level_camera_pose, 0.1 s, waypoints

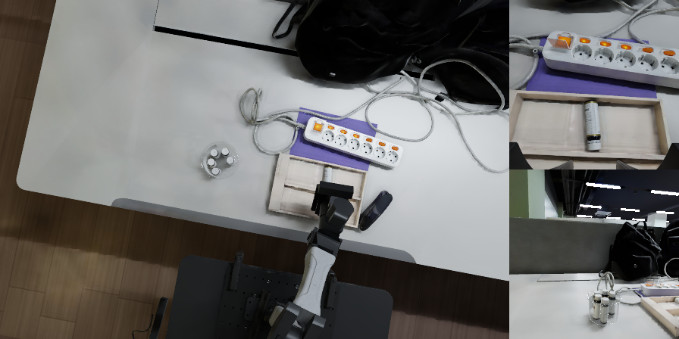R 208 1416 19, 15 70 69, 98 -4 -17, 46. Camera 1508, -1 100 7, 100 1 0
R552854255515570569598496483046

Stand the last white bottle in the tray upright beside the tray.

R552855256515571569598496483046
